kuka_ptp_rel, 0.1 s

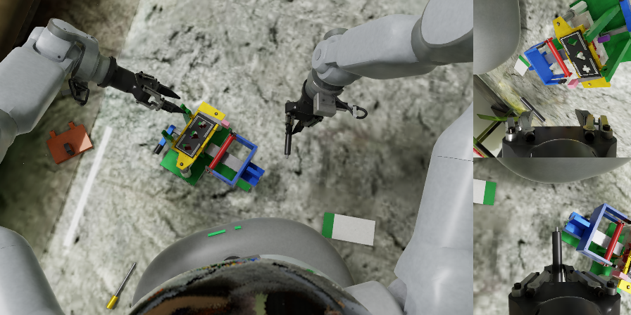R joints 49 67 -137 89 -1 28 -8, 404 -203 232, -14 25 -96, 28 94 20, 16. L joints -19 -65 95 -43 97 -13 -75, 506 57 304, -32 -74 -59, 80 12 -59, 66. Camera 115 -5 1261, 24 -5 -97, -20 -98 0

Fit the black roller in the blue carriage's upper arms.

R: PTP_REL {A1 -0.43, A2 0.63, A3 0.68, A4 0.21, A5 2.12, A6 -1.86, A7 -0.73}
R: GRIP(0.0)
L: GRIP(65.7)
